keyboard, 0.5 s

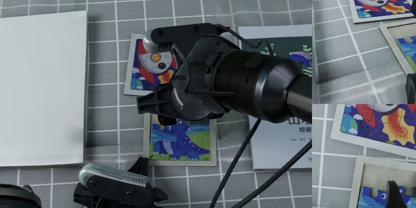R 31 670 317, -6 96 28, 99 3 14, 34. L -30 698 235, 23 42 88, 96 1 -26, 0. Camera 711, -1 90 43, 100 2 0

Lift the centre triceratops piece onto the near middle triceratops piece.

R> a6 f6 s3 e7 j1
